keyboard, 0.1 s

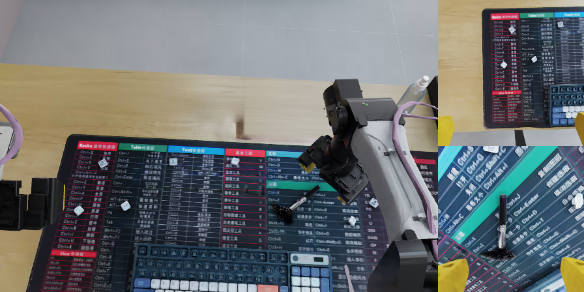R 221 741 320, 0 100 1, 69 1 -72, 72. L -279 539 212, 5 88 47, 100 -2 -5, 94. Camera 852, 1 88 47, 100 -1 0

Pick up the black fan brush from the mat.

R> f1 w1 x1
